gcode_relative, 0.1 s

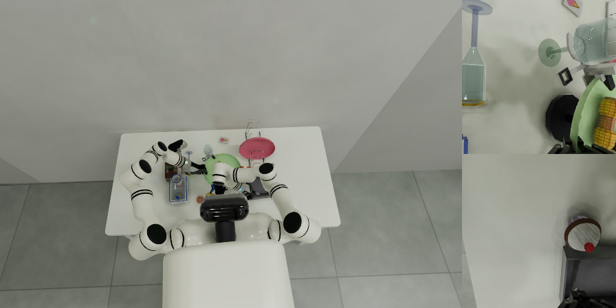R 282 -152 79, 2 -50 -87, 100 5 -1, 4. L 405 88 114, 0 -55 -84, 1 -84 55, 6. Camera -187 -10 1438, 46 -3 -89, -9 -100 -1

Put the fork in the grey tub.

T1 G91 G1 X-0.1 Y-1.9 Z-3.1 A0.0 B0.0 C0.0 S0.0
T2 G91 G1 X0.0 Y0.0 Z0.0 A0.0 B0.0 C0.0 S0.0
